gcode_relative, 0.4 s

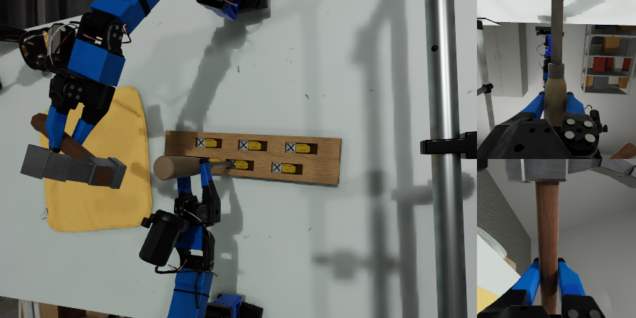R 115 -27 358, 36 93 1, 28 -12 95, 16. L 19 11 178, 3 -100 -4, 100 4 -3, 29. Camera -273 -21 699, 38 2 -93, -92 -3 -38

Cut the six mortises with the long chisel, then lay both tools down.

T1 G91 G1 X0.0 Y0.0 Z0.0 A0.0 B0.0 C0.0 S0.0
T2 G91 G1 X-10.5 Y-2.3 Z-8.9 A0.5 B0.0 C-0.9 S0.0
